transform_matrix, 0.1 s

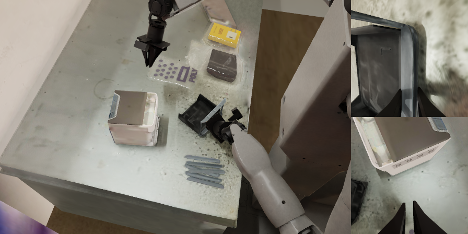R 609 -168 235, 13 48 -86, 97 -26 0, 9. L 343 -87 17, 37 -51 -78, -69 40 -60, 18. Camera 352 528 1058, 12 -51 -85, -98 -22 0
right matrix: 0.224 0.965 0.135 0.609 0.835 -0.261 0.485 -0.168 0.503 0.004 -0.864 0.235; gripper: 0.009
left matrix: -0.617 -0.694 0.372 0.343 -0.761 0.403 -0.509 -0.087 0.203 -0.597 -0.776 0.017; gripper: 0.018

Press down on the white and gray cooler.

right gripper: 0.010
left matrix: -0.617 -0.694 0.373 0.343 -0.760 0.402 -0.510 -0.087 0.204 -0.598 -0.775 0.019; gripper: 0.033
